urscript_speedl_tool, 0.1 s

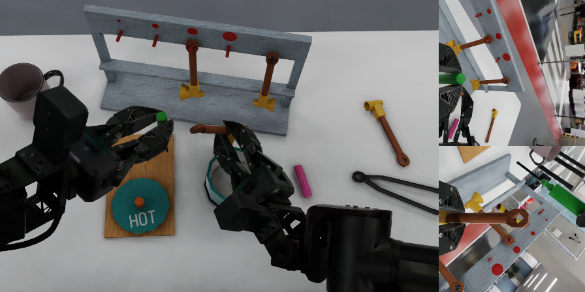R 33 720 357, -41 19 89, 64 -64 43, 13. L -62 597 306, 61 45 65, 74 -2 -68, 15. Camera 865, 3 91 41, 100 -3 0

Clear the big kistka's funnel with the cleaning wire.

speedl(in_tool([0.002, 0.015, 0.057, -0.19, -0.21, 0.66]), a=5) # right
rq_move(255) # right
speedl(in_tool([0.000, 0.000, 0.000, 0.00, 0.00, 0.00]), a=5) # left
rq_move(255) # left
